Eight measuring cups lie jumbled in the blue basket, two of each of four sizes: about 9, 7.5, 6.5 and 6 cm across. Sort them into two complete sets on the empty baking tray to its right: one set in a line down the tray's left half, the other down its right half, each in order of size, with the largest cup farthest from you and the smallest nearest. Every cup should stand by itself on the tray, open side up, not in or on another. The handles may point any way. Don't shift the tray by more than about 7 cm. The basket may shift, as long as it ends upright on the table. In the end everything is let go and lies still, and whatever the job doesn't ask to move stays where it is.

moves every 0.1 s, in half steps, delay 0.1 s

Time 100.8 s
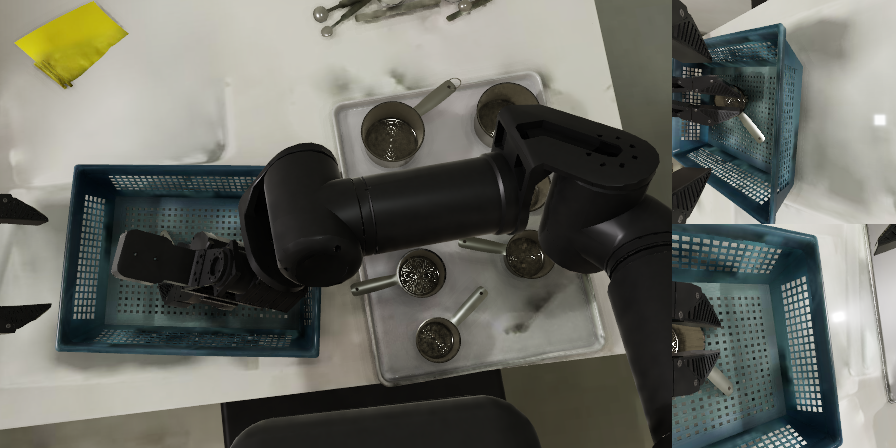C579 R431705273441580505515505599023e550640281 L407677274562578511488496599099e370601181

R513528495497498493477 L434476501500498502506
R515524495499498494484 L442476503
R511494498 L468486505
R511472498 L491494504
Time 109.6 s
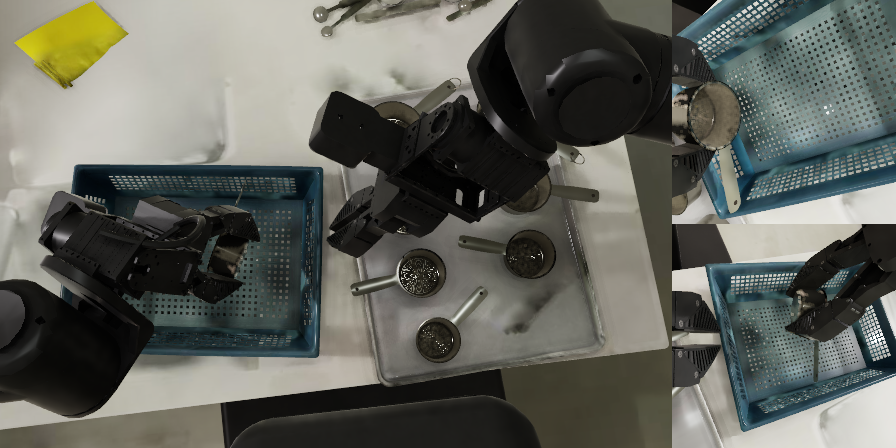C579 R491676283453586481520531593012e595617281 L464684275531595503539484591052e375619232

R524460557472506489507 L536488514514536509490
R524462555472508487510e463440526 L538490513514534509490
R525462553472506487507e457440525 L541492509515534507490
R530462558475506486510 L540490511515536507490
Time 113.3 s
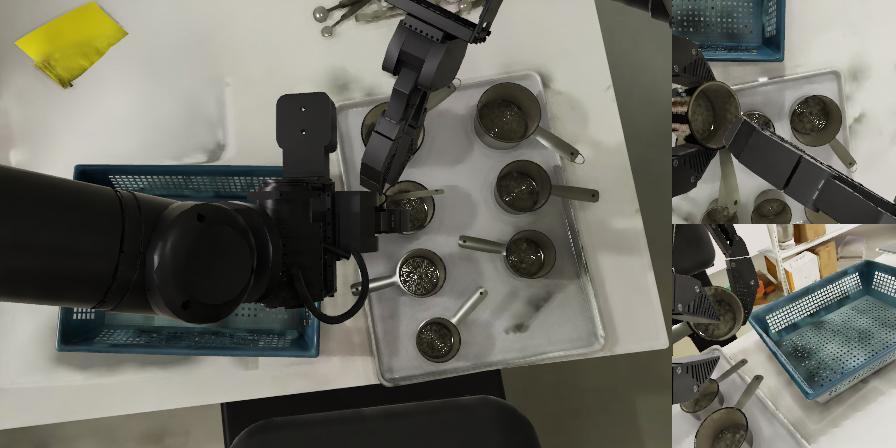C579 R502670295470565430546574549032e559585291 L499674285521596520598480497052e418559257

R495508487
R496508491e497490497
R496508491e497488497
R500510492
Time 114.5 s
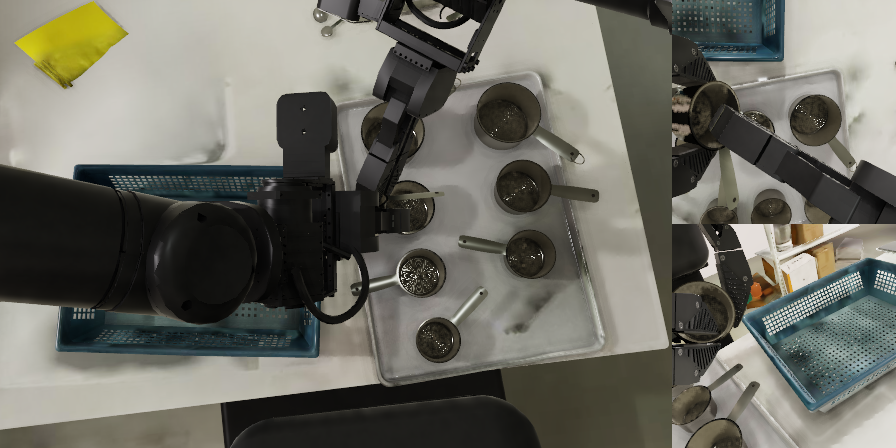C579 R499673290469564430546575548009e559585291 L499674285521596520598480496052e419559257

R501502502500500500493
R504502501
R504502501
R501502502e496494499
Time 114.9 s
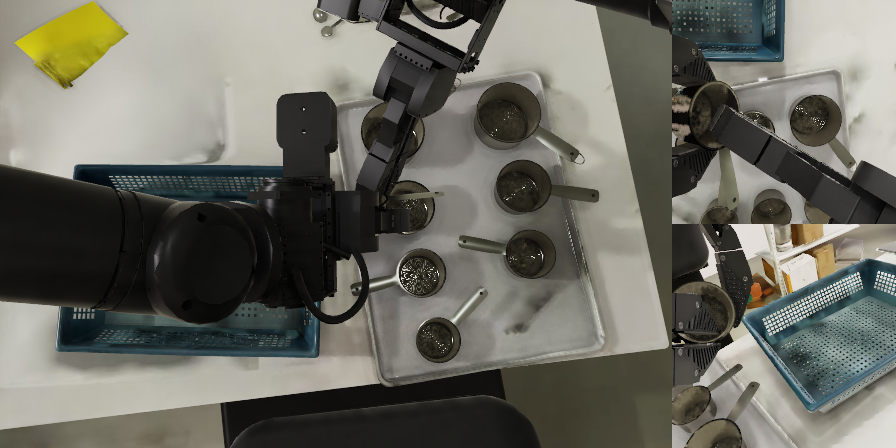C579 R499673290468564430546575548009e560585291 L499674285520596520598480497052e419559257

R501502502e494494499
R503502503
R504500501
R504500501
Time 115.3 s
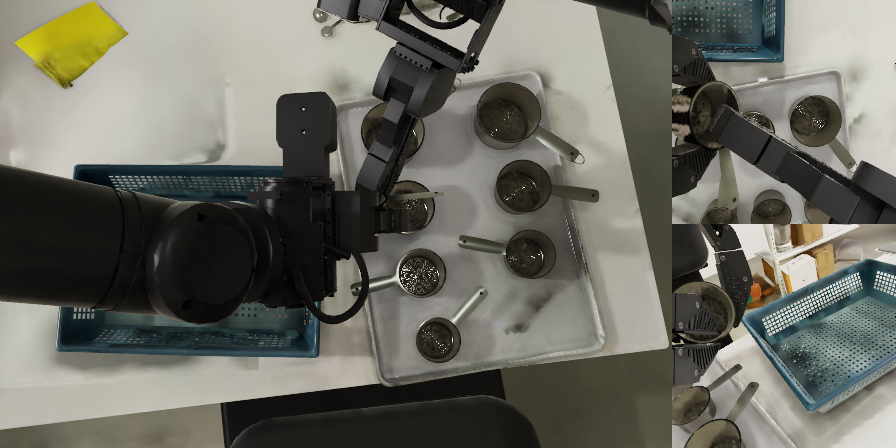C579 R499673290468564430546575548009e559585291 L499674285520596520598480497052e419559257

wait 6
L500500500500500500520
L500500500500500500520
L500500500500500500518
R496498499 L502500500500500500508
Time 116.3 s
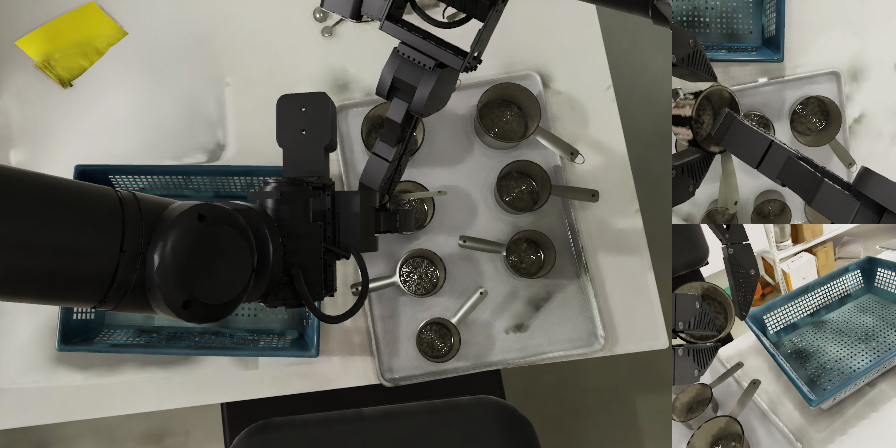C579 R500674290469564430546575548009e559584291 L499674285520596520598480497066e419559257

R496500499
hold
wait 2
R513524499504500501493 L497480497
R529550498510500502493 L494462492
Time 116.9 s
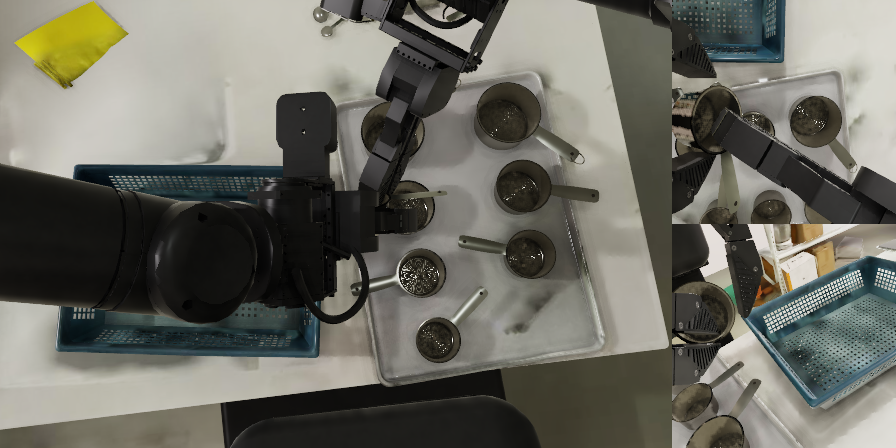C579 R500675290469565431546574549009e560585291 L499674285520596519598480497071e419558256

R524538495 L497468497e501466469
R535518481509498504493 L497468495e504462464
R551514475521498505493 L489458493
R564510472523500505493 L489450493
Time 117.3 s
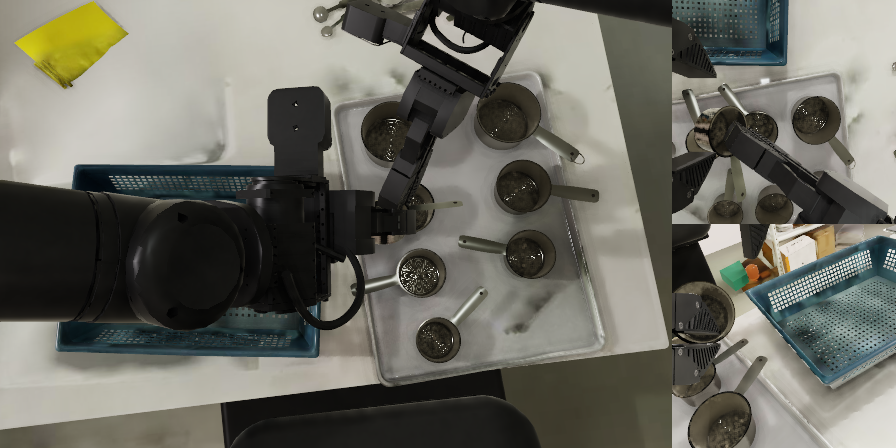C579 R507682289469571437545570556009e571585290 L498667283520596519598480497071e417553251

R561508469523498507493 L495468497
R561512467523498507493e618508451 L500488500e508482483
R563512467523498505493e615518444 Le515482487
R559510466525498508493
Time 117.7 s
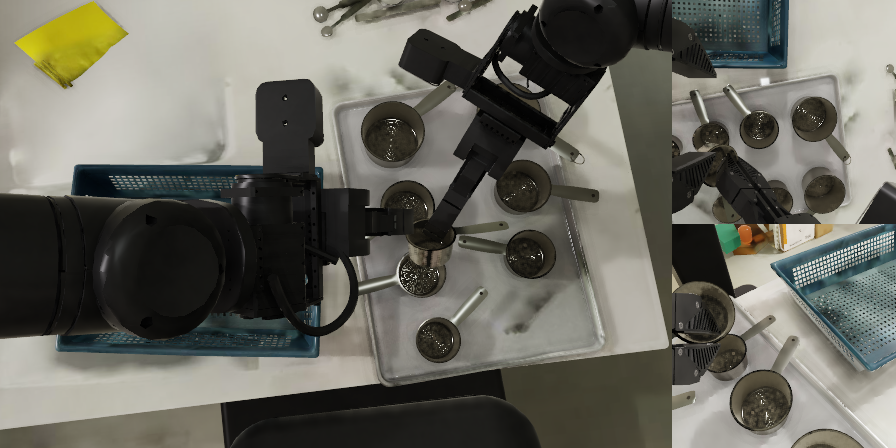C579 R521686283467580450542560568009e594584281 L497662282521596519598480497071e415550246

R557510468525498508493
R559512468523498507493
R559514468525498508493
R559512468525498508493
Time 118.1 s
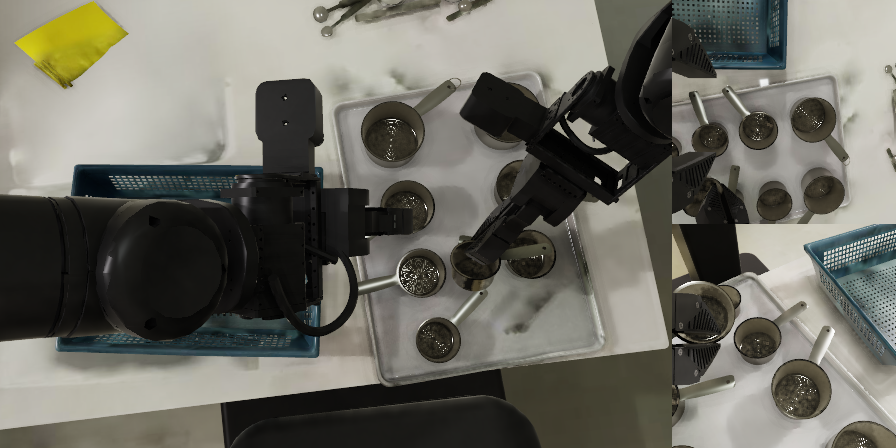C579 R534689278464587465538548579009e615589265 L497662283520596520598480497071e417549246

R559512468523500507493 Le510490492
R557512468523500507493 Le512488493
R555512466525500508493
R553512467525500508493
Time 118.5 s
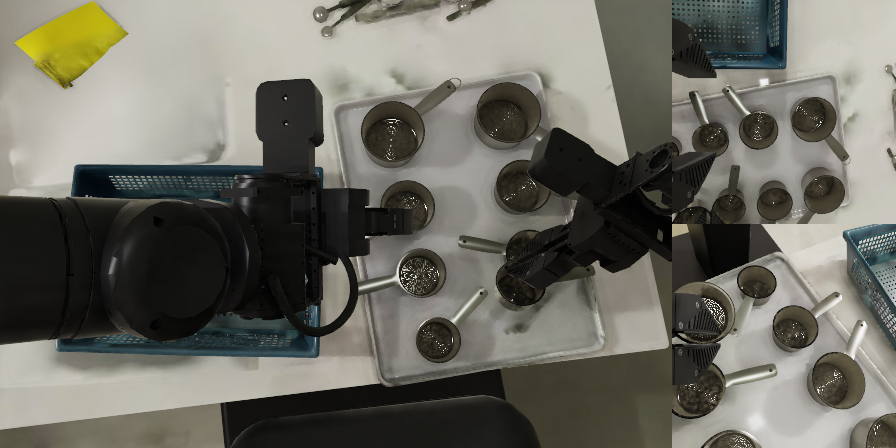C579 R548693272462590481535533587009e630602240 L497662282520596520598480497071e418547245

R546522472523500507493e509564328
R544534469521500507493e495512343
R546538461514500503493
R530526468
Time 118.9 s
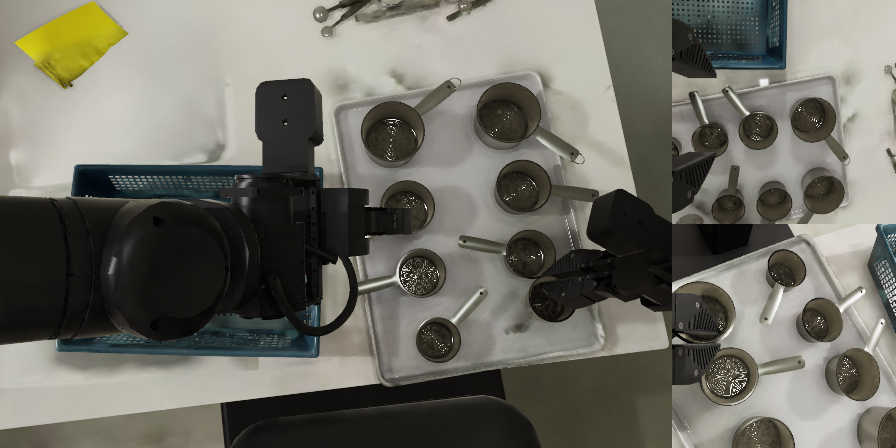C579 R558697269458591497533518593009e633614209 L497662283520596520598480497071e418547245

R512528482500500502493
R505532495504500501493
R506534491
R502526492
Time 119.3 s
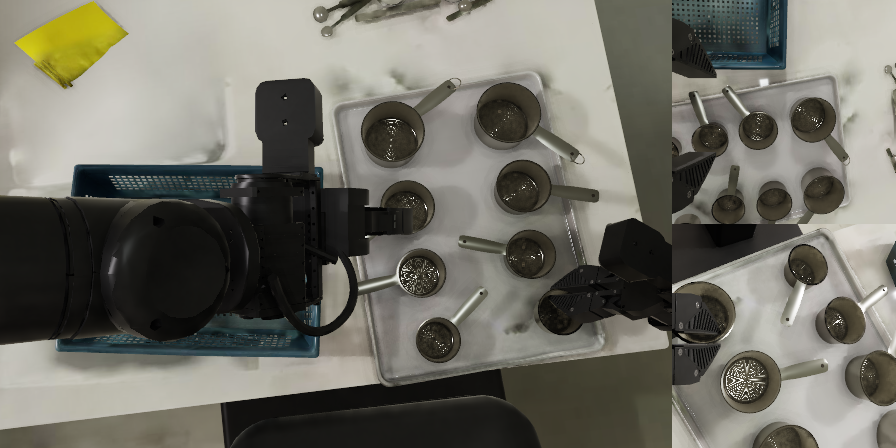C579 R561703266458591500533516593009e632612200 L497662283520596520598480497071e418547245

R503522497
R503518497
R500512498501498502493e503488505
R500510498e503488507
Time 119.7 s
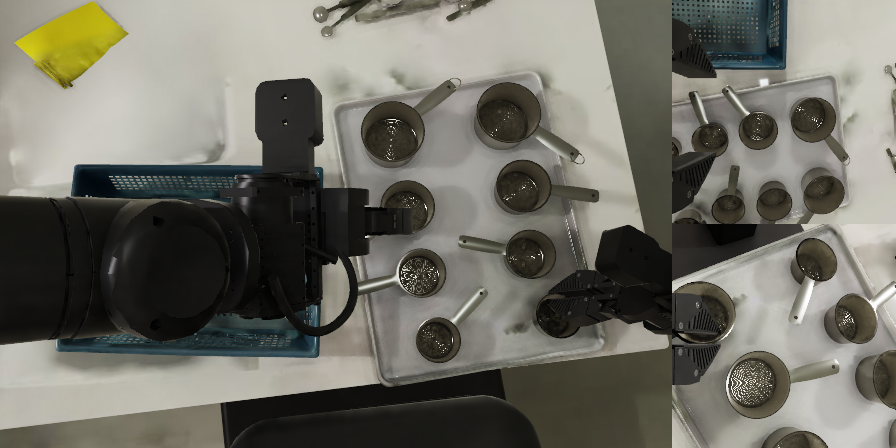C579 R562707266457590500533516593008e632612200 L497662283520596520598480497071e418547245

R503512497
R500512498
R498512500
R498510500 Le507494496
